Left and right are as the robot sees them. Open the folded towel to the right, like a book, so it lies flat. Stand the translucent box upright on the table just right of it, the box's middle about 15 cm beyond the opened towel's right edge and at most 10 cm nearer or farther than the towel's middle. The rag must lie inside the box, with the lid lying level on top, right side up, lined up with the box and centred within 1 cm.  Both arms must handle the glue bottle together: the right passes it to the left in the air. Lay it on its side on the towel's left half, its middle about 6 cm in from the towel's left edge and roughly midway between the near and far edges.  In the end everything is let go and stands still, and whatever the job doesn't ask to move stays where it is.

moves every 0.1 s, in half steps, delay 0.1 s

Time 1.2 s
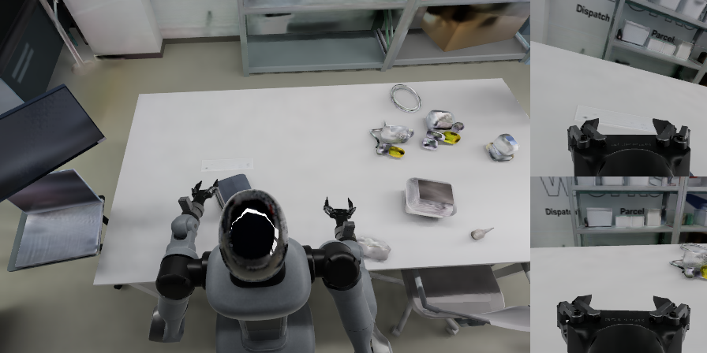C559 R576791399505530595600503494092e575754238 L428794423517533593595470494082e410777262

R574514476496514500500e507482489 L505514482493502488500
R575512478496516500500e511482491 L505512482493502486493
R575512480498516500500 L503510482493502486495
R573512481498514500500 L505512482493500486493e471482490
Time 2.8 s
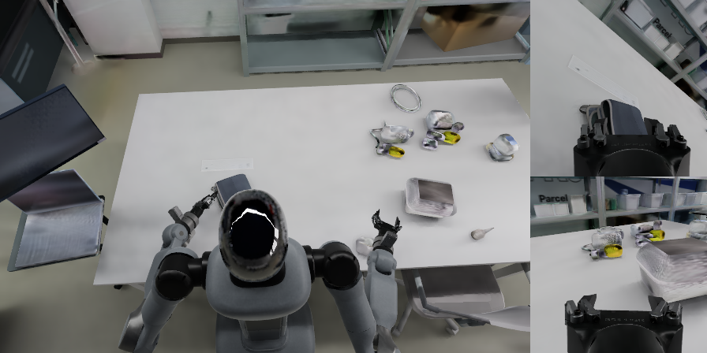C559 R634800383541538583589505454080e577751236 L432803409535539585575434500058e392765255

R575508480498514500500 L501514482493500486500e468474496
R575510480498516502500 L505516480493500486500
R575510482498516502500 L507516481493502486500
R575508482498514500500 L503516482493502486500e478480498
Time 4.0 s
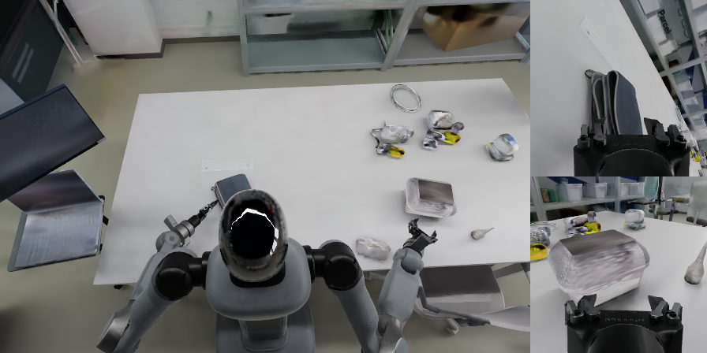C559 R677806372563543565571504429080e584757246 L435809399548537579552415509058e381755253

R575508478498516500500 L505516480493502486500e480482503
R575508480498516500500 L503512482493500486500e474478506
R573510483498514502500 L503516480491500487500
R577508480498514502500 L505514480493502486500
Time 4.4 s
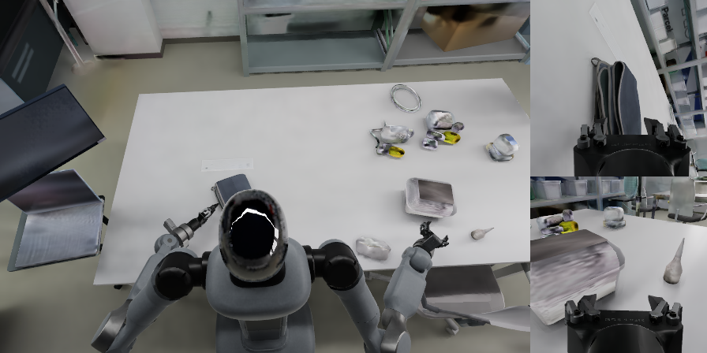C559 R692808368569544558563503422080e587759252 L436812395553536577543411513058e378752254

R577508478498516500500 L505516482493502486500
R575510478498516500500 L505516482493502486500e475480512
R573510481498516502500 L505514482493502484500e469474514
R569508481498514502500 L501516482493502488500
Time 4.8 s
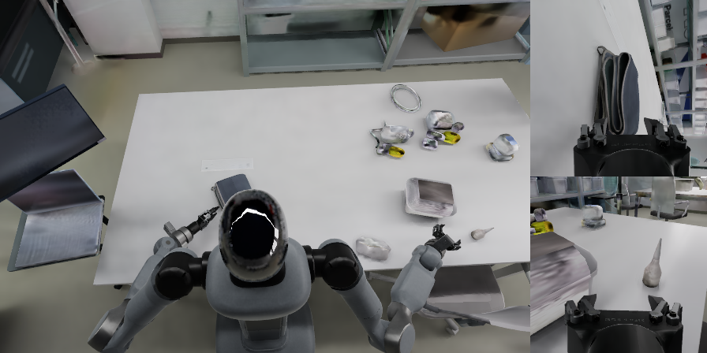C559 R706810364574546549555502416080e592760258 L437814392557534575533407516058e376751254

R559506484498512500500 L503514484493500490500
R547506487498510500500 L503510486495500490500
R526504494 L503506492498500494500e475480516
R520504497498504502500 L499508492498500496500e469476520
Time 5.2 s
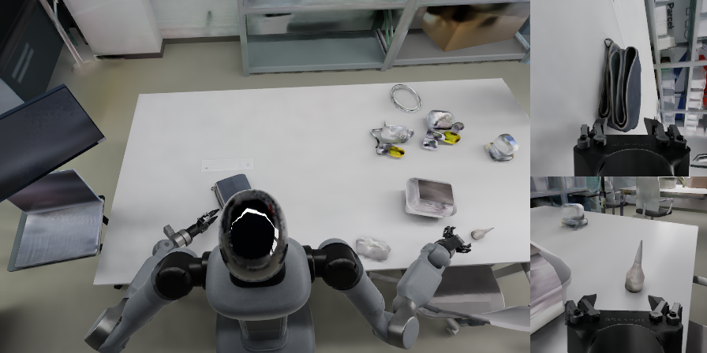C559 R717811361577546543548502412080e596761263 L438816389560532573527406520058e374749256

R522504494498504502500 L501504492498502496500
R524502496500504500500 L502506494
R520502495 L502504496498500496500
R516502497500504500500 L502502496e485488513
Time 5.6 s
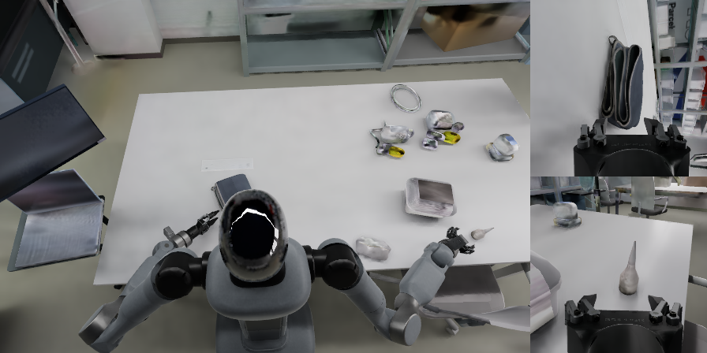C559 R721812359578547541546501411080e598761266 L438817388561532573524405521058e371746258

R514500499 L502502496498500496500e481484515
R514500499500504500500 L500502498
R516502497 L500502498500500498500
R510502499
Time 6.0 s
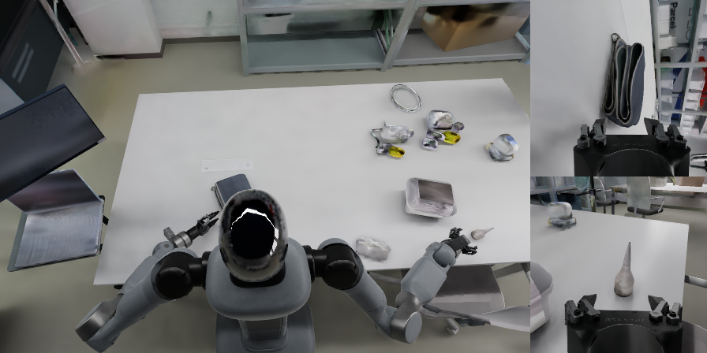C559 R724812358579547539543501410080e599761267 L438817387562531572522405522058e368744260

Le491494511
R498500504 Le491494511
R498500504
hold
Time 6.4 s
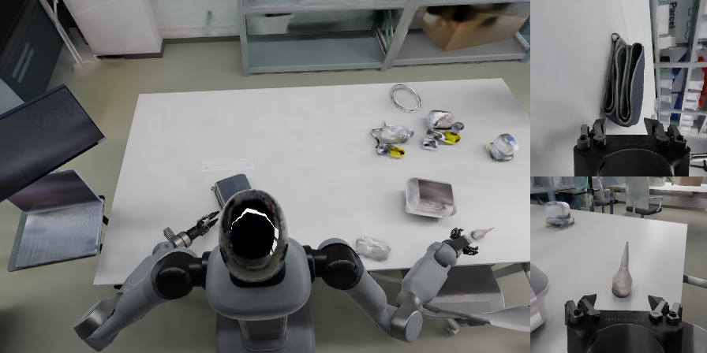C559 R725813358579548538543501410080e600760268 L438817387562531572522405522058e368744261

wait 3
R519506509 L501506520
R537514513 L503512540500498498500
R549518512 L502514550500496500500
R549524510 L502518548498494500500
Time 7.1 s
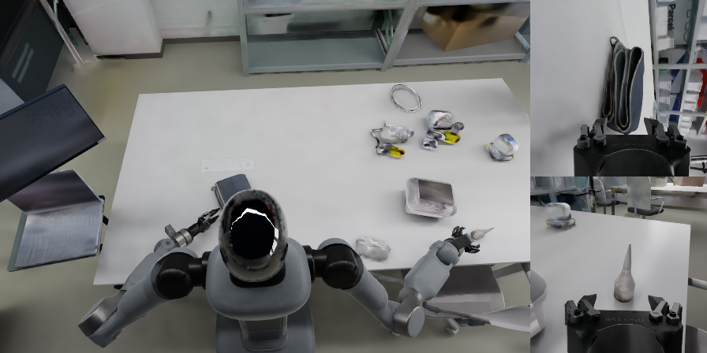C559 R729814361579547539544502410080e603760272 L438818392561530573521405522058e369747263

R543522509 L503514546
R535520507 L505512544500496500500e506524532
R531520506 L506508534e500514528
R527518506 L510506523
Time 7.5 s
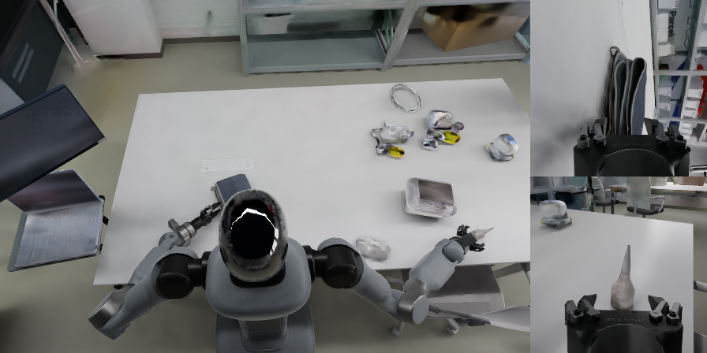C559 R737817364579547539544502410080e607758281 L439820402559530575521405522058e371753268

R527518506 L509504519
R527516506 L511502519
R527516506 L509502511
R525518506 L504502504
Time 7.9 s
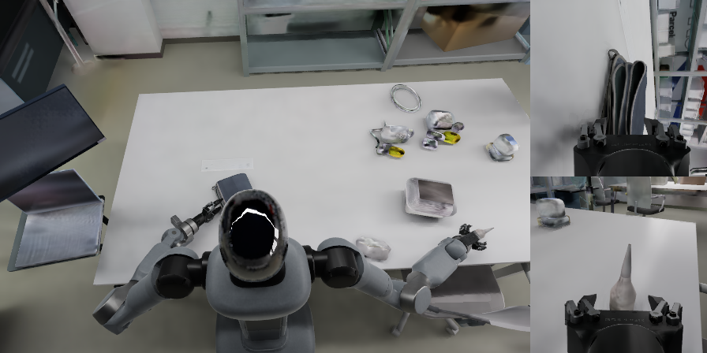C559 R742820366579547539544501410080e610757288 L441820406559530575521405522058e372755272

R514512503498502500460 L504494498500502504500
R506508498498502502460 L506484498501502510500e482480503
R502502496500500500460 L506474498503502514500e480476501
R502502496500500500460 L510474495505504512500
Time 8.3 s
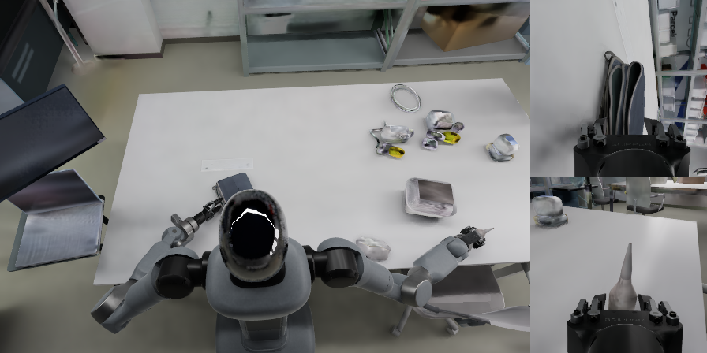C559 R744822367579547539543501410047e612756293 L441819406557533575525406522058e371754272

R500502496498500500460 L508484495502502506500
R500504496498500500460 L508494501502502506500
R500502498500500500460 L514498503503502508500
L516498503503502508500
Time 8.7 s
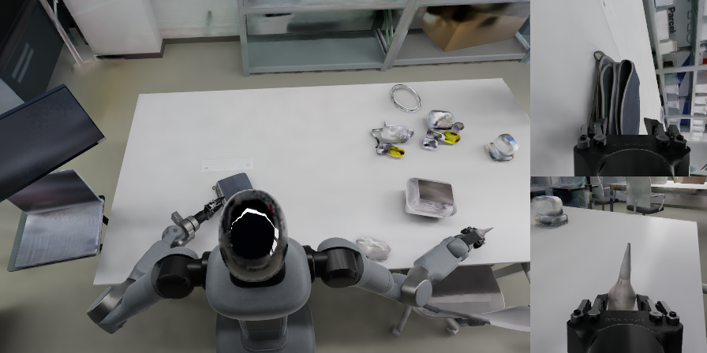C559 R744822367579547539543501410044e612756293 L442816406557534575531407519058e369752272

L518494503502502506500
L516496505503500508500
L516496505503500508500
L514496501
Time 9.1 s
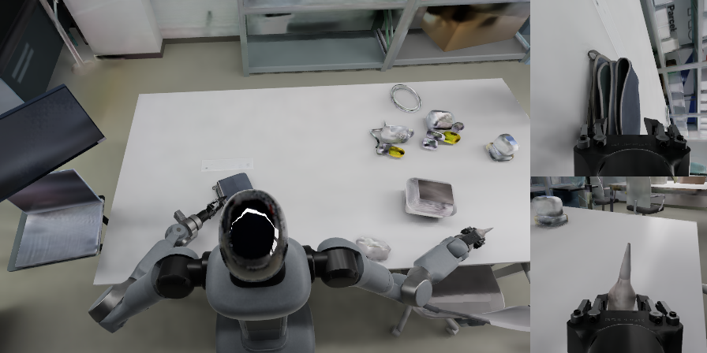C559 R744822367579547539543501410044e612756293 L445816407555536575537409517058e369753273

L506498502500502502460
L502500500500500500460
L502500500500500500460
L502502498500500500472
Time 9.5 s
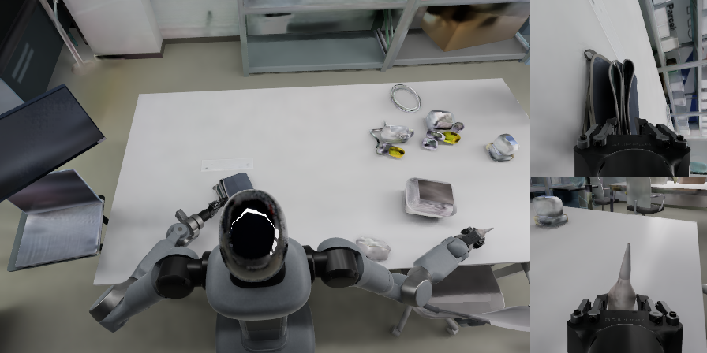C559 R744822367579547539543501410044e612756293 L446815408555536575538409516023e370753273

L502500498500500500484
L502500498500500500485
L502500498498500500485
L500500500500500500485
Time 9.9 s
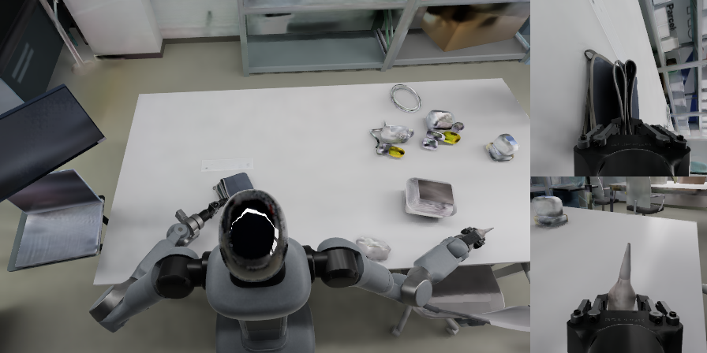C559 R744822367579547539543501410044e612756293 L446815407555536575538409517016e370753273

hold
hold
hold
hold
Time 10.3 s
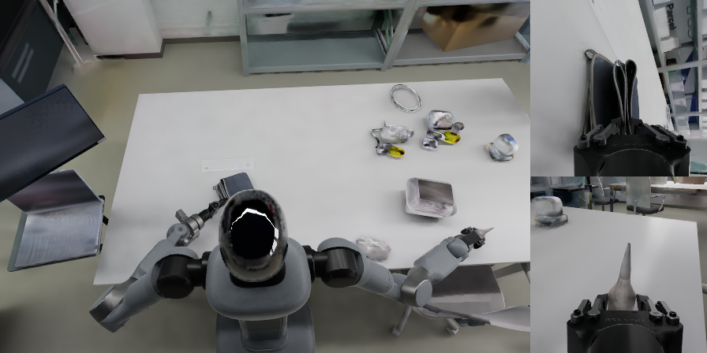C559 R744822367579547539543501410044e612756292 L446815407555536575538409516016e369753273

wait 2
R492472495 L492464495495500510490
R481444491 L483426491489500521490
R468426500502496500490 L510392505492502525490
R457426511502492500490 L543392515492502525490
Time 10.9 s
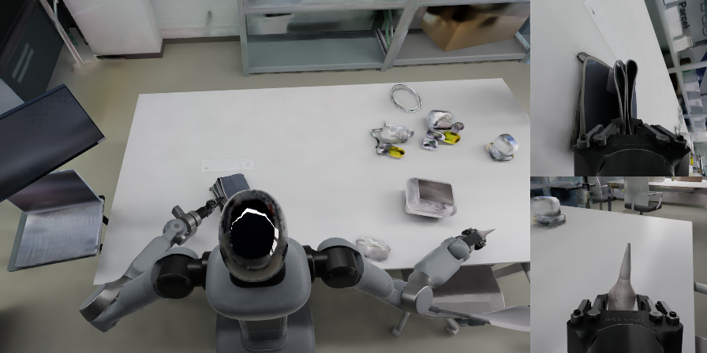C559 R742817364579549538543501410044e611756286 L443808407550547573547415523016e365748274

R449450512502490500490 L560408522492502523490
R445468516504488502490 L562422524493502521490e519548573
R451482514504488502490 L554442520493502517490e527552570
R445482516504486502490 L554450522495502516490
